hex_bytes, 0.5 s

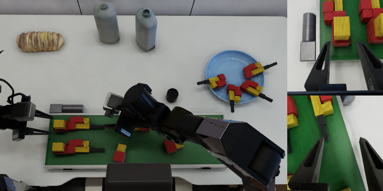R -79 791 229, -74 65 18, 29 5 96, 52. L -259 785 204, 77 64 0, 0 0 -100, 41. Camera 865, 2 94 35, 100 -2 0

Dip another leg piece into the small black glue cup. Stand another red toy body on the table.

6F698269B507831BA37619F87E598B83E8957C26DE
